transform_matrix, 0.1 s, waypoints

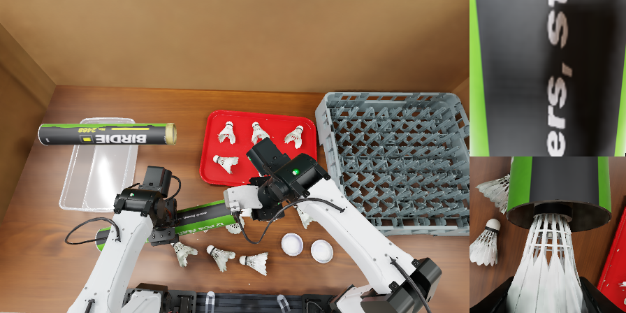R 238 3 207, -8 32 -94, 98 21 -1, 41. L 200 228 123, -1 -5 -100, 98 19 -2, 67. Camera 75 54 891, 41 0 -91, 3 -100 1
right matrix: -0.196 0.977 -0.078 0.238 0.924 0.211 0.319 0.003 0.328 -0.010 -0.944 0.207; gripper: 0.041
left matrix: -0.186 0.983 -0.007 0.200 0.981 0.185 -0.054 0.228 -0.052 -0.017 -0.999 0.123; gripper: 0.067

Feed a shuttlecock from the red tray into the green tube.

right matrix: -0.170 0.983 -0.074 0.238 0.939 0.184 0.290 0.018 0.298 -0.021 -0.954 0.193; gripper: 0.037
left matrix: -0.185 0.983 -0.007 0.200 0.981 0.184 -0.055 0.229 -0.053 -0.017 -0.998 0.123; gripper: 0.026
